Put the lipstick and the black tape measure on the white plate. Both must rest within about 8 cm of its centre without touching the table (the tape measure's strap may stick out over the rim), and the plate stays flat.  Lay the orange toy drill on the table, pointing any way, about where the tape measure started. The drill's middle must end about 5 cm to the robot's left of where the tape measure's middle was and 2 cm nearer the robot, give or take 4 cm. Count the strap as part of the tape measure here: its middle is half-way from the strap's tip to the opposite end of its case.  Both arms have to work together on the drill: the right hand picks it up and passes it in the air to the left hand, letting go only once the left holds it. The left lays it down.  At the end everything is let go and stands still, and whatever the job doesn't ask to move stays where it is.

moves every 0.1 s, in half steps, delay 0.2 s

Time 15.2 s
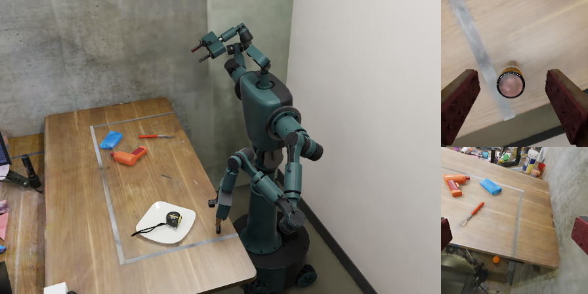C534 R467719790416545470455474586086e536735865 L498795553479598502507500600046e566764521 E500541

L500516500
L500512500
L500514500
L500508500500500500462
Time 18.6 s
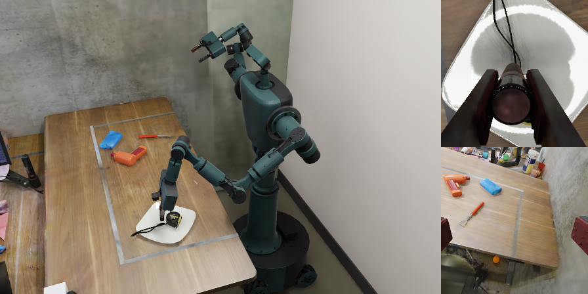C534 R467719790416545470455474586086e536735865 L441786558474597498479496598018e516765562 E500541

L489496530498502495490e482486534
L494498513e494494513
hold
hold
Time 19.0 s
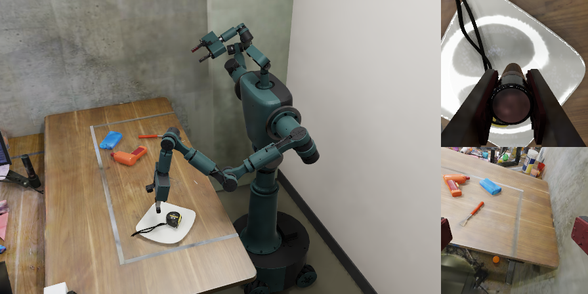C534 R467719790416545470455474586086e536735865 L437785567479598496481500598018e509761573 E500541

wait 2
L500512500
L500524500
L500528500
L500528500
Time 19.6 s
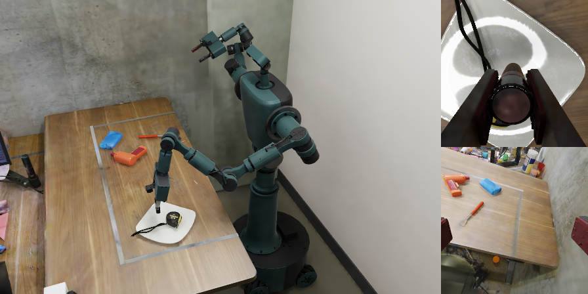C534 R467719790416545470455474586086e536735865 L437786567479598496480500598018e509761573 E500541

L500518500
L500518500
L500526500
L502530501
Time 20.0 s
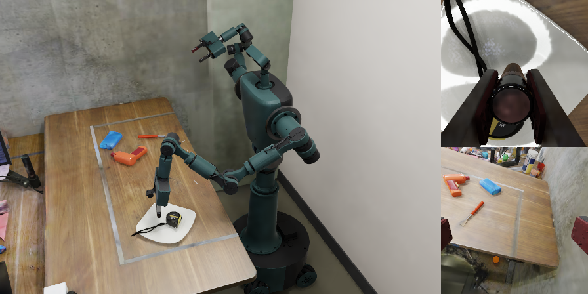C534 R467719790416545470455474586086e536735865 L437792567480598496480500598018e510765573 E500541

L502530501
L500518500
L500508500
L500508500
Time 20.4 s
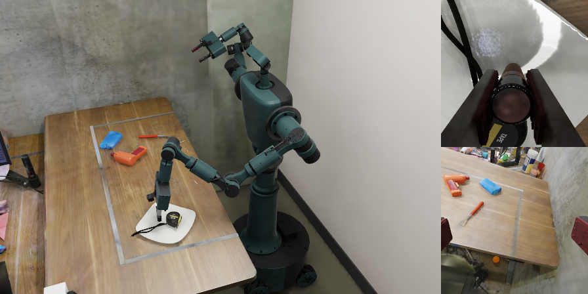C534 R467719790416545470455474586086e536735865 L437797567480598496480500598018e511769573 E500541

L500506500500500500521
L499502502500500500521
L499500502500500500510
hold
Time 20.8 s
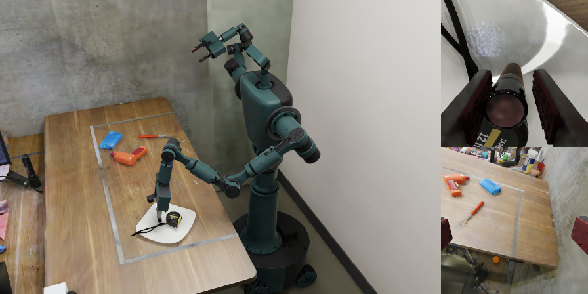C534 R467719790416545470455474586086e536735865 L437798567480598496480500598033e512769573 E500541

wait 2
L500488500
L498476499
L498474499
L500472500
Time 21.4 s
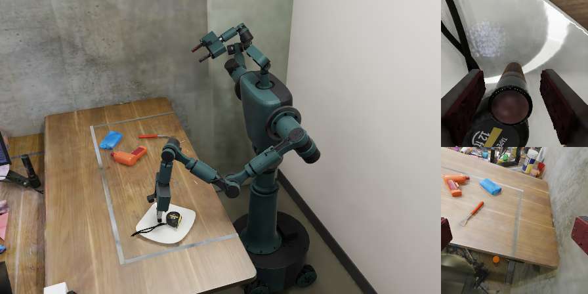C534 R467719790416545470455474586086e536735865 L437797567480598496480500598038e512769573 E500541

L500476500
L499476502500500500534
L499474502500500500534
L500472500500500500519
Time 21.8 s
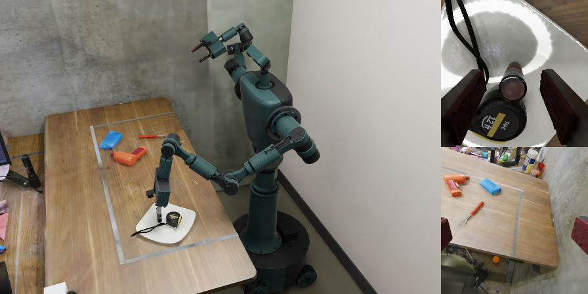C534 R467719790416545470455474586086e536735865 L437791567479598496480500598045e510765573 E500541

L500472500
L499476502
L499488502
hold
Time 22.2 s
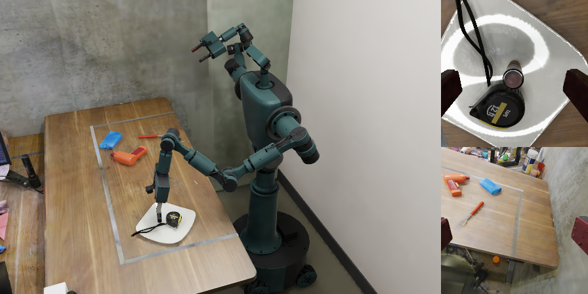C534 R467719790416545470455474586086e536735865 L437786567479598496480500598072e509761573 E500541

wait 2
Re502498501
R499498497495502496500e504490499
R496498494489506490500e510480497
R494496494486508485500e514468496
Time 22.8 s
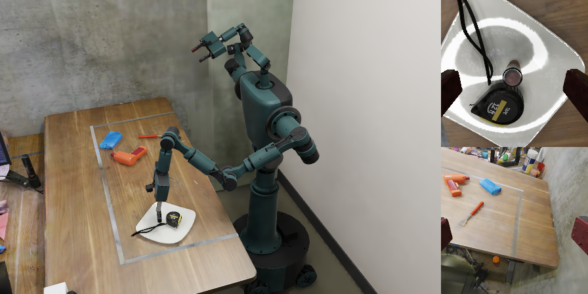C534 R467719790416545470455475586086e536734865 L437785567479598496480500598072e509760573 E500541

R491494490483508481500e517460493
R487494487477512480500e518454491
R482492483474516476500e515444488
R477490480472518471500e514430484
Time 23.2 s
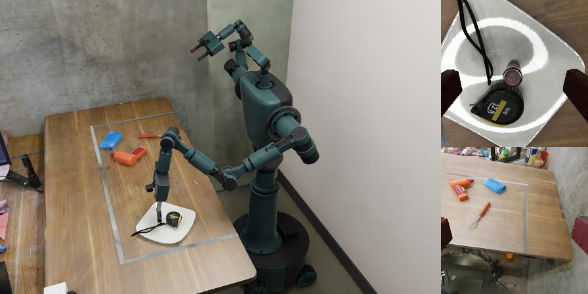C534 R466718788420551469459492591086e539727864 L437785567479598496480500598072e509760573 E500541

R472488476470522471500e510422478
R467488474469524468500e503416472
R460490467467526467500e497410467
R452492462467530467500e487406459
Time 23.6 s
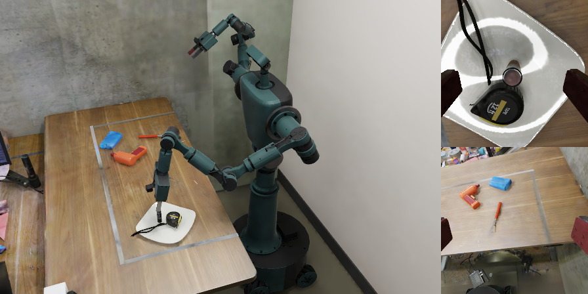C534 R460716783427561468475521595086e541712860 L437785567479598496480500598072e509760573 E500541

R444496455467534466500e475400451
R437500451466536465500e462400445
R430506444467536466500e451406439
R424514438467538466500e437410430
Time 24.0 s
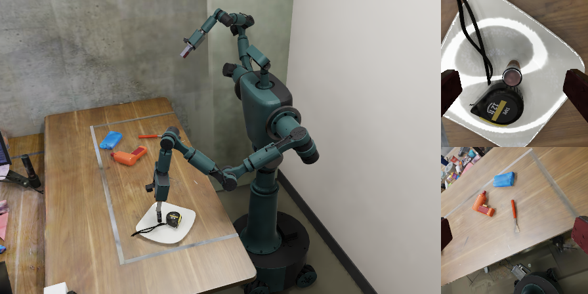C534 R449714774436569467508548587086e537691850 L437785567479598496480500598072e509760573 E500541

R420522430469540466500e427418424
R416532425469540466500e415426416
R415544420471540467500e408440411
R415556414473540468500e398454408
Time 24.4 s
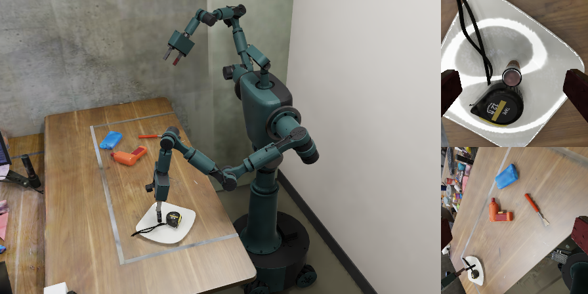C534 R432717760445576466546561564086e523673835 L437785567479598496480500598072e509760573 E500541

R419568409473538468500e395468405
R424580406474538470500e395484405
R429590404475538468500e393498404
R439596405477536469500e397512406
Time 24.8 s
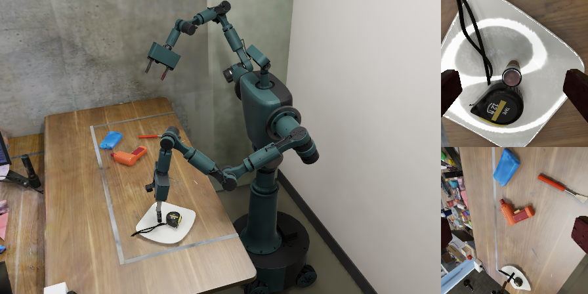C534 R414729741453581465576557531086e501664815 L437785567479598496480500598072e509760573 E500541

R448604404478536471500e403524407
R458608405480534472500e410534412
R470608409480532472500e416544418
R479608414481530475500e425550423
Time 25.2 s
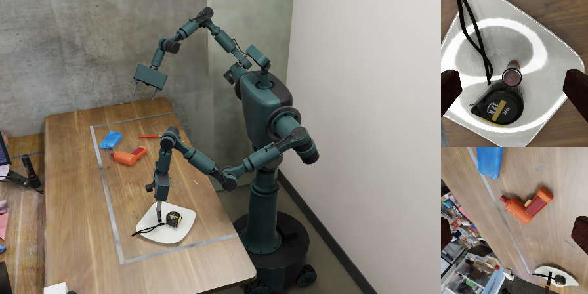C534 R401750720462584462591540497086e480667795 L437785567479598496480500598072e509760573 E500541

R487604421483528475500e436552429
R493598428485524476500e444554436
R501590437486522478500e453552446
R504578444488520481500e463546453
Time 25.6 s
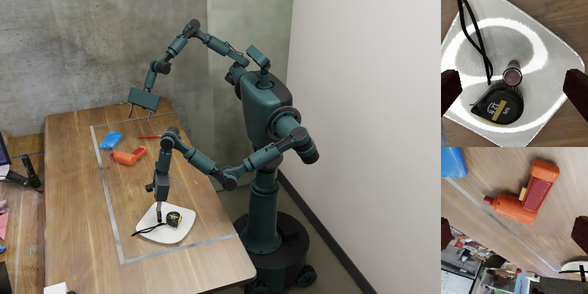C534 R397773702469585458594520471086e465677779 L437785567479598496480500598072e509760573 E500541

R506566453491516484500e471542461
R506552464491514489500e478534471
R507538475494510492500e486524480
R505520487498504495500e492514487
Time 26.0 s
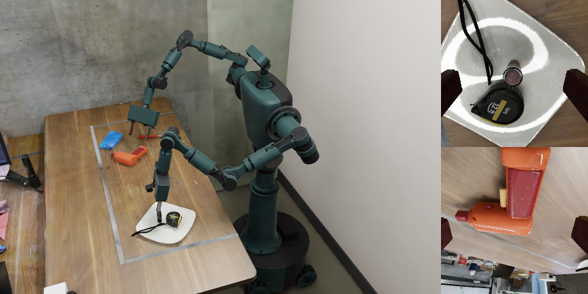C534 R397788691474585454590504456086e457687770 L437785567479598496480500598072e509760573 E500541

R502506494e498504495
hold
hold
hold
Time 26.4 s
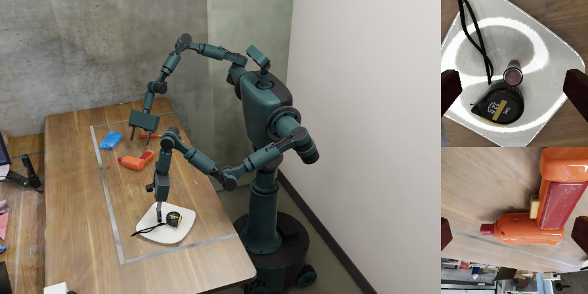C534 R398792688475585453588500453086e455690767 L437785567479598496480500598072e509760573 E500541

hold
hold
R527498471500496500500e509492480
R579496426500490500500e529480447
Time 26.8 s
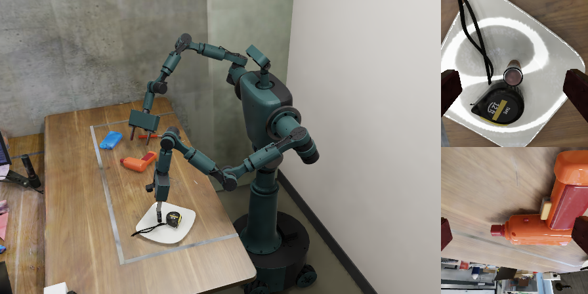C534 R398792688475585453588500453086e456689766 L437785567479598496480500598072e509760573 E500541

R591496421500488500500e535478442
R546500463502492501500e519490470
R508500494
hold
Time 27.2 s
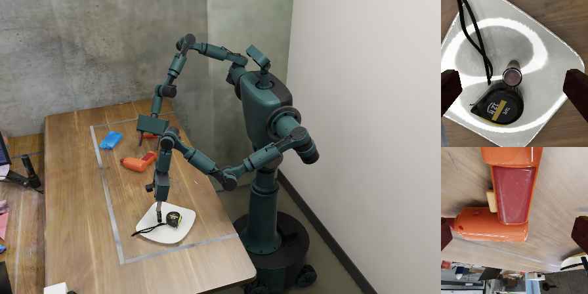C534 R412792676479585452591500459086e460687759 L437785567479598496480500598072e509760573 E500541

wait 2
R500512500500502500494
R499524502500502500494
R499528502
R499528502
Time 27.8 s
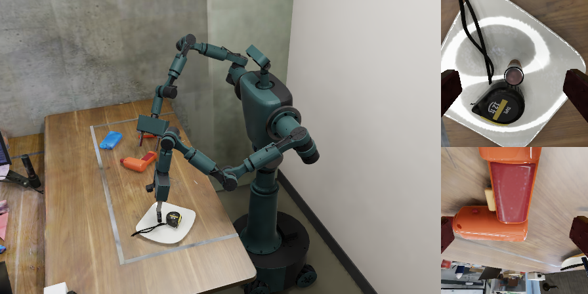C534 R411793676478585452591500459083e460687757 L437785567479598496480500598072e509760573 E500541

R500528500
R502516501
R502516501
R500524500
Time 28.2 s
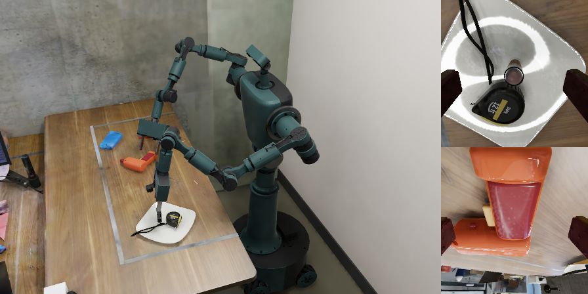C534 R411799676478585452591500458082e458690756 L437785567479598496480500598072e509760573 E500541

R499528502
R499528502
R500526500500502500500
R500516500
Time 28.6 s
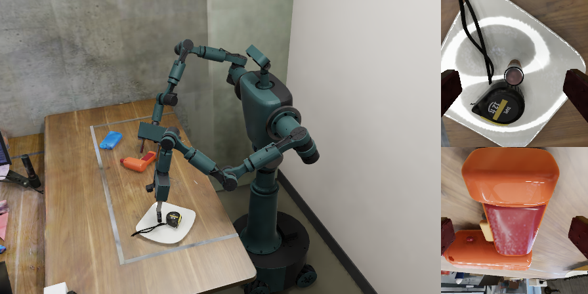C534 R411803676478585452591500458082e457692755 L437785567479598496480500598072e509760573 E500541

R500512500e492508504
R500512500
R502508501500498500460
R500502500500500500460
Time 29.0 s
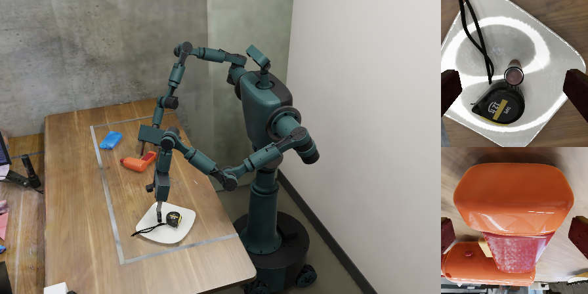C534 R411807676477585452590501457082e456695754 L437785567479598496480500598072e509760573 E500541

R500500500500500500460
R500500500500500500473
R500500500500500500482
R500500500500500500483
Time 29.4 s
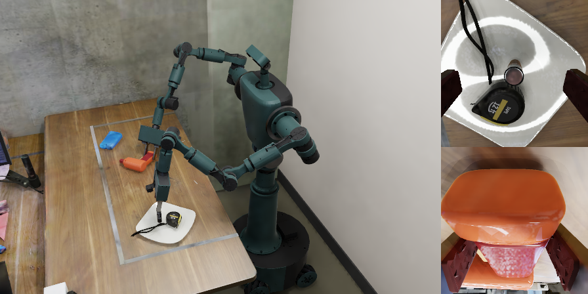C534 R411808676477585452591500458041e456695754 L437785567479598496480500598072e509760573 E500541

R500500500500500500483
R500500500500500500484
R500488500
R501476498
R500472500
R500472500
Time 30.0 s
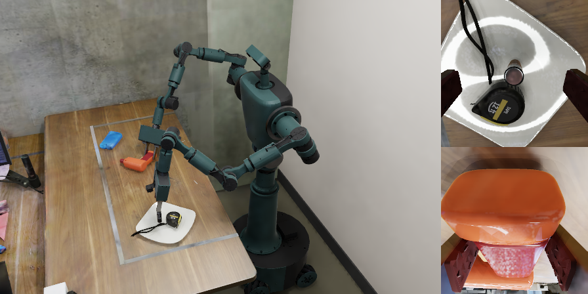C534 R412807676478585453591500458039e456695754 L437785567479598496480500598072e509760573 E500541

R500472500
R500472500
R500476500
R500488500
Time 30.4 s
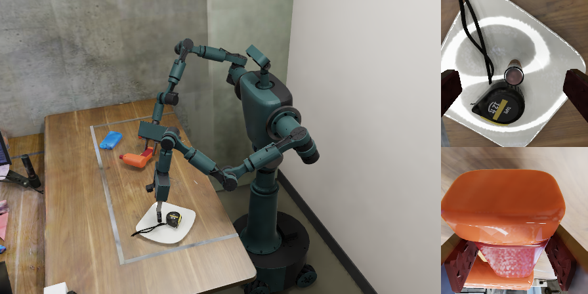C534 R412801676478585453591500458039e457691756 L437785567479598496480500598072e509760573 E500541

hold
hold
hold
R521496488501492498490e500498500
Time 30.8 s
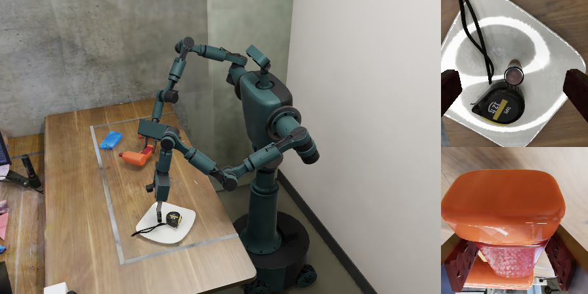C534 R412799676478585453591500458039e458690757 L437785567479598496480500598072e509760573 E500541

R580484458501470498490e507490498
R649470431501446498490e515482493
R695458426501430498490e520478490
R701452438500426500490e520478490
R675456459497436501490e518482491
